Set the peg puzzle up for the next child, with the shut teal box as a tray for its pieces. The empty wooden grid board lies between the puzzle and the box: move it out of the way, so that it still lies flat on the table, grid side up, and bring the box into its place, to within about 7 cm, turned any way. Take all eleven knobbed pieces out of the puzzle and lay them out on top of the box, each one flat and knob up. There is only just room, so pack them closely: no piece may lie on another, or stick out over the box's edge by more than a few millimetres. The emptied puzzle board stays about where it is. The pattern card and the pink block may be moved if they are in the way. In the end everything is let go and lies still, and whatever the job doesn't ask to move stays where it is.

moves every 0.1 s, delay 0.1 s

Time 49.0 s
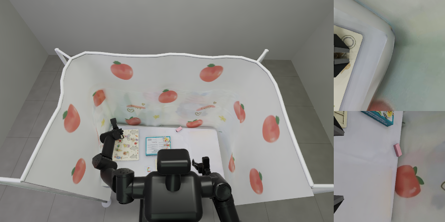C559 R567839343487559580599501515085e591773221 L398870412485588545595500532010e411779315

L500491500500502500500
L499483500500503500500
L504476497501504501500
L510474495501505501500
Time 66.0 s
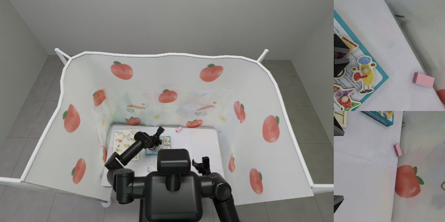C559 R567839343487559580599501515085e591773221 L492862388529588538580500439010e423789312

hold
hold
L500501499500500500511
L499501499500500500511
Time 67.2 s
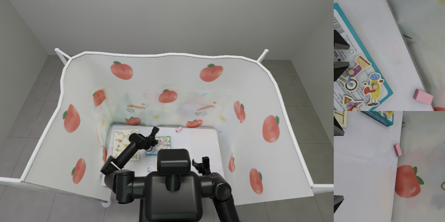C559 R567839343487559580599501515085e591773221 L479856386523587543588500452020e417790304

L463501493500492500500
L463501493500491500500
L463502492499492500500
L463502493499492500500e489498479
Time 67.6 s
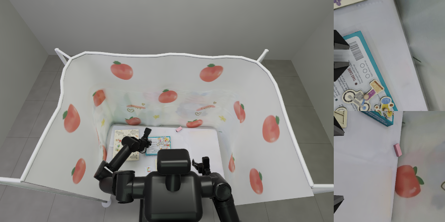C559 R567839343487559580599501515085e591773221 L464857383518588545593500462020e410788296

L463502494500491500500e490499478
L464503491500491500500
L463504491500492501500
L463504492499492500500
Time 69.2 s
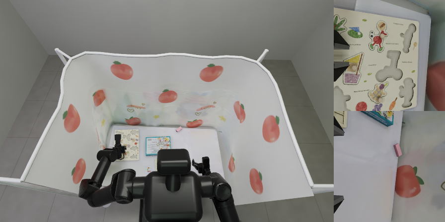C559 R567839343487559580599501515085e591773221 L410864373497588548600500507020e397780274

L489502498500497500500
L488502498500497500500
L488502498500497500500
L490502498
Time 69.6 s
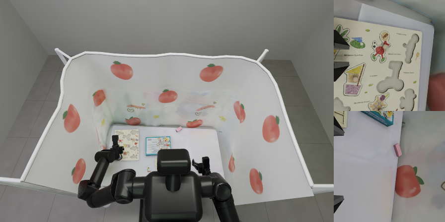C559 R567839343487559580599501515085e591773221 L406865373495588548599500510020e397780273

L492502499500498500500
L491501499
L492501499500498500500
L492501499
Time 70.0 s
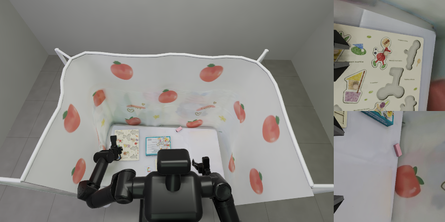C559 R567839343487559580599501515085e591773221 L403865372494588548599500512020e397779273

L494501499500498500500
L496500500
L498500500
hold
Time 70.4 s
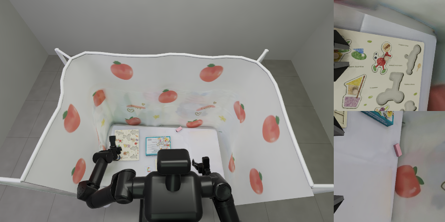C559 R567839343487559580599501515085e591773221 L402866372493588548599500513020e397779273

hold
L499503500
L499506499
L501507499
L501507500
L501507501
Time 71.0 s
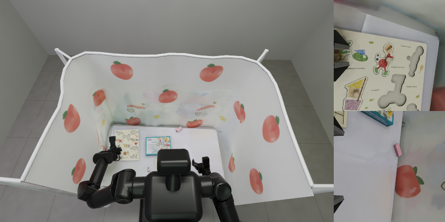C559 R567839343487559580599501515085e591773221 L401868371493588548599500514020e397780273

L501507500
L501504500
hold
hold
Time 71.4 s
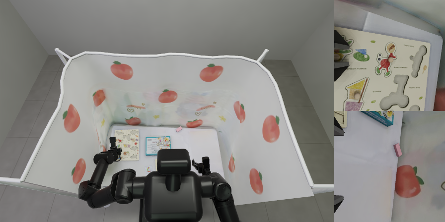C559 R567839343487559580599501515085e591773221 L401870371493588547599500514020e398781273

hold
hold
L501500501500500500487
L501500501500500500487
L501500500500500500493
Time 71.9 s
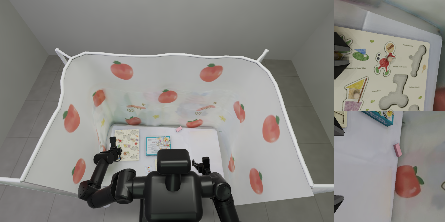C559 R567839343487559580599501515085e591773221 L402870372494588548599500514010e398781273

hold
L500498500
L500497501
L500489501
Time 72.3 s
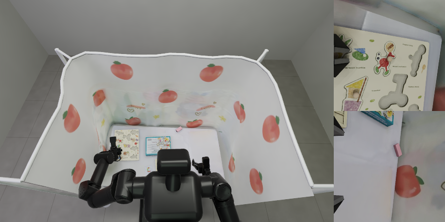C559 R567839343487559580599501515085e591773221 L402870372493588548599500514010e398780273

L500482501
L506476500500502500500
L513474498
L521477498501503501500
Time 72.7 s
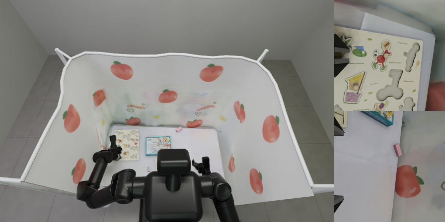C559 R567839343487559580599501515085e591773221 L405861372494588547599500513010e396779272

L527482498501503501500
L532490496500503499500
L534495497
L536499496500503500500
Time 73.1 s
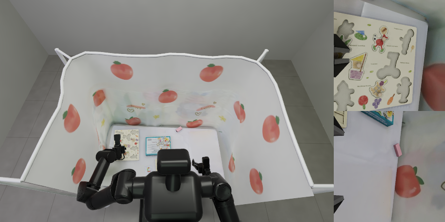C559 R567839343487559580599501515085e591773221 L416856370495588548600501510010e398780271

L538499497500503499500
L537499498500503499500
L537499498
L537499498500503499500e518516501
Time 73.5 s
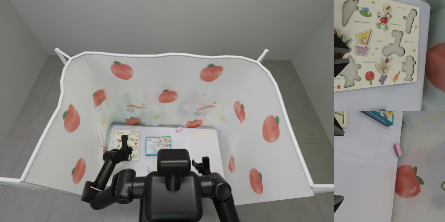C559 R567839343487559580599501515085e591773221 L430856369496588548600501506010e403785271

L537499497500503499500
L537498498
L537498498500503499500
L537499498500503499500
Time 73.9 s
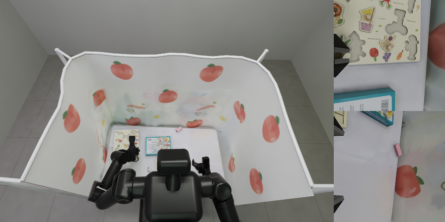C559 R567839343487559580599501515085e591773221 L444856367498588547600500503010e410791271

L536498498501503500500
L538499497501503499500
L537499498
L537499498500502499500
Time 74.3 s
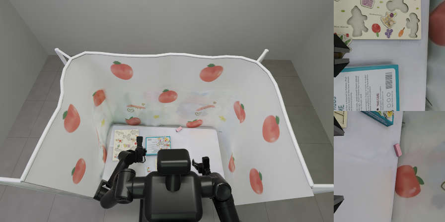C559 R567839343487559580599501515085e591773221 L458856366499588548600501500010e416795273

L537499498500503499500
L522499499
L519500499
L520501499500501501500
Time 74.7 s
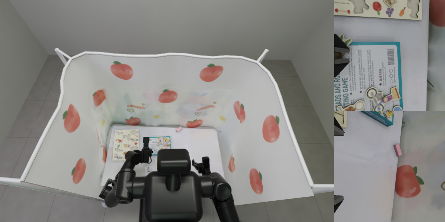C559 R567839343487559580599501515085e591773221 L468856366500588548600500498010e422798274

L524501498
L514500499
L511501499500502499500
L510502499
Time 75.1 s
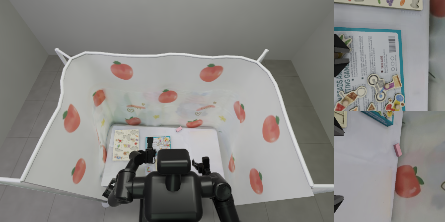C559 R567839343487559580599501515085e591773221 L475857365502588548600500496010e426800275

L510502499
L509501500
L508500500
L507500500
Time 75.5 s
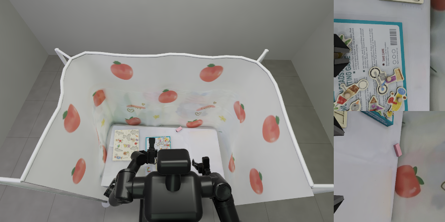C559 R567839343487559580599501515085e591773221 L479857365502588548600500495010e428800276

L507501500500501500500
L507501501
L505500501
L502500500
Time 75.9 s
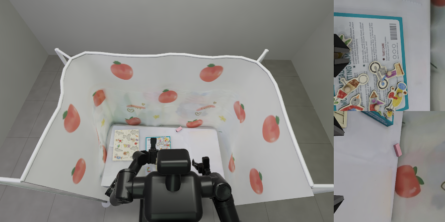C559 R567839343487559580599501515085e591773221 L481858365503588548600500495010e429801276

hold
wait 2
L501503500
L501506500500501500500
L501507499
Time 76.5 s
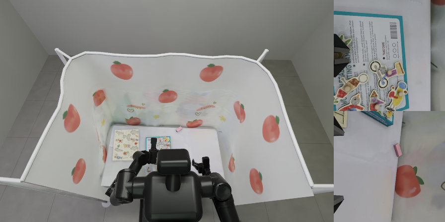C559 R567839343487559580599501515085e591773221 L482859364503588548600500494010e429801276

L500506500500501500500
L500506499
L500506500500501501500
L500504500
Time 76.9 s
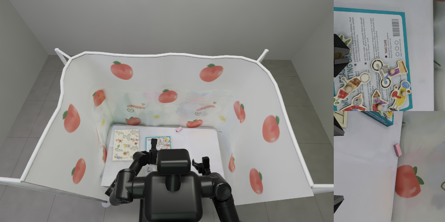C559 R567839343487559580599501515085e591773221 L482862364503588548600500493010e429801276

hold
hold
hold
L499499501501500500511
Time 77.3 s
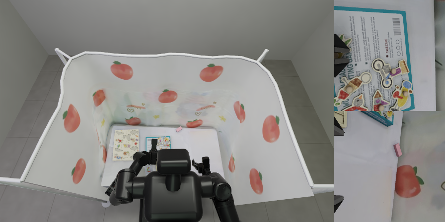C559 R567839343487559580599501515085e591773221 L482862364503588548600500492010e429801276

L499499501501500500511
L500494499500499499508
L500489499
L492488500500497500500
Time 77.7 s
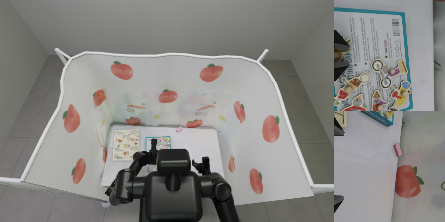C559 R567839343487559580599501515085e591773221 L482860364503588548600500493020e428801276

L484490499500495500500
L475494497500494500500
L467497496500494501500
L464499496500494501500
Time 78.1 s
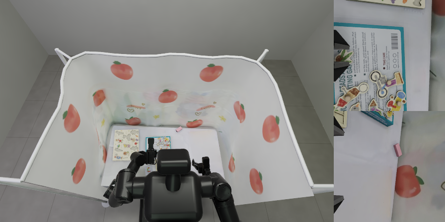C559 R567839343487559580599501515085e591773221 L473857363500588548600500501020e426799273

L464500495500495500500
L464501495500495500500
L464501495500494501500
L465501495500494500500
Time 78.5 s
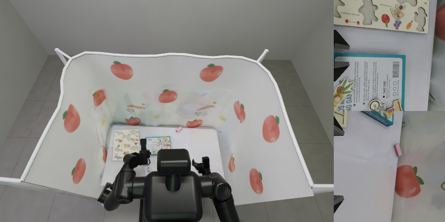C559 R567839343487559580599501515085e591773221 L459857362496588548600500508020e419796267

L465502495500494500500
L463503495500494501500
L465504495500494501500
L464505495500494501500
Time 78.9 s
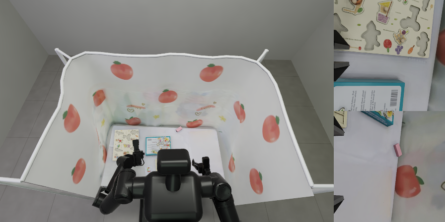C559 R567839343487559580599501515085e591773221 L445858361492588548599500516020e414792263

L465506495500494500500
L464507495500494500500
L464507495499494501500
L464507494499494501500e497495491
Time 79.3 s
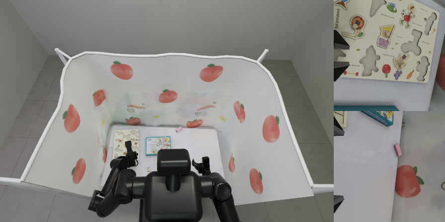C559 R567839343487559580599501515085e591773221 L432860359488588547597500524020e411789259

L465506496500494500500e498496491
L465507494500494500500
L465506495500494501500
L477504496500496501500
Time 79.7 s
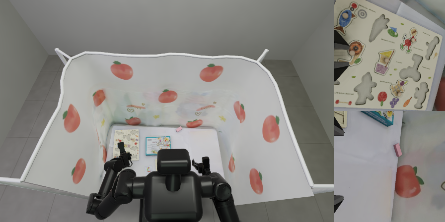C559 R567839343487559580599501515085e591773221 L418863357485588546595500532020e409787256

L481503497500496500500
L479504497500496500500
L477504498500496501500
L486502499
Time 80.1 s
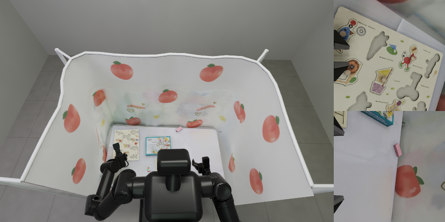C559 R567839343487559580599501515085e591773221 L411864356483588545593500537020e408786255

L489501499
L488501499500498500500
L487501498
L490501499
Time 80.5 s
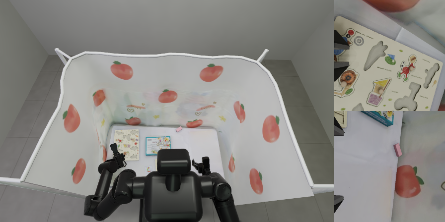C559 R567839343487559580599501515085e591773221 L407865356482588544592500539020e407785255

L491501499500499500500
L491501499
L492501499500498500500
L492501499
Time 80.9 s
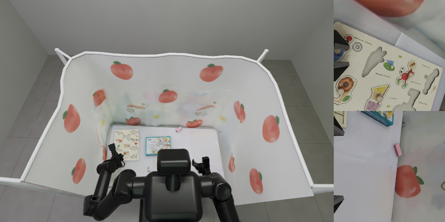C559 R567839343487559580599501515085e591773221 L404865355481588544592500540020e407785255

L494500500
L497500500
L498499500
hold
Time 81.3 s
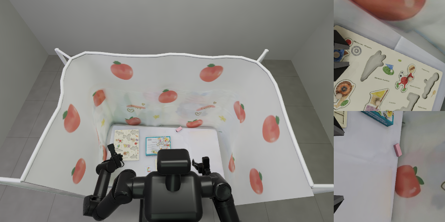C559 R567839343487559580599501515085e591773221 L402866355481588543591500541020e407785255

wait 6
L500503500
L500506500
L500509499
L501508500
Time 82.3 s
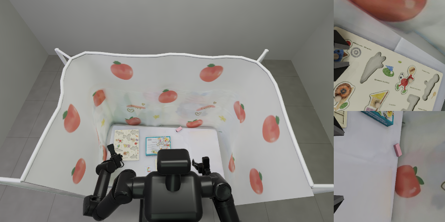C559 R567839343487559580599501515085e591773221 L402867355481588544591500541020e407785255

L501507500
L501507500
L501505500
L502502500
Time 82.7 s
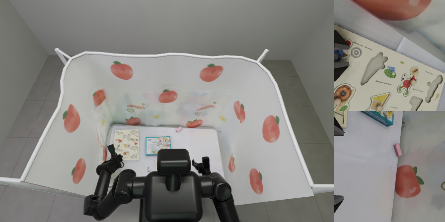C559 R567839343487559580599501515085e591773221 L402869355481588544591500541020e407785256

hold
hold
L502502500500500500487
L503503500500500500487
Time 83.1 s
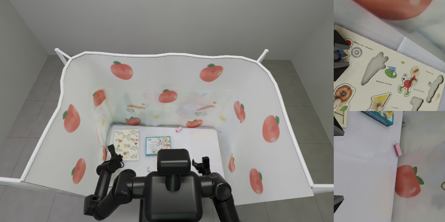C559 R567839343487559580599501515085e591773221 L402870355481588544591500541015e407785256

L502502500500500500493
hold
L501500500
L500498500
L501490500500501500500
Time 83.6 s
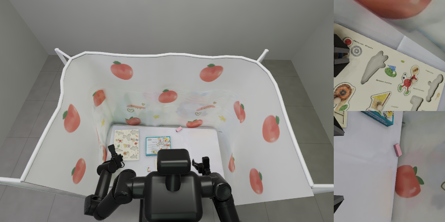C559 R567839343487559580599501515085e591773221 L403870355481588544591500541010e407785256

L501483501500503501500
L506477502500506501500
L512474503500507500500
L520477506500508500500
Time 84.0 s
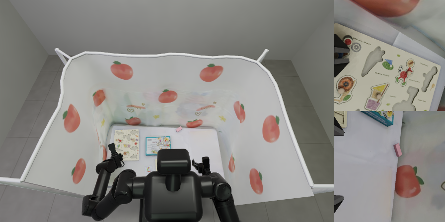C559 R567839343487559580599501515085e591773221 L406861356484588545594500535010e405783256

L525481507500509501500
L531488509501509500500
L533494510501508500500
L534498509500508500500
